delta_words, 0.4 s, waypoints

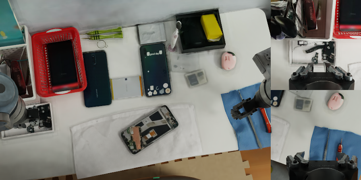R 295 989 232, -6 100 2, 90 5 44, 84. L -282 1008 194, -1 100 0, 98 1 18, 28. Camera 1054, 0 96 28, 100 0 0

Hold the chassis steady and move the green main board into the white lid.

R left 50 down 7 near 4 tipaway 2 ccw 24 tipleft 7 open 1 L right 96 up 3 near 9 cw 2 tipright 1 open 1
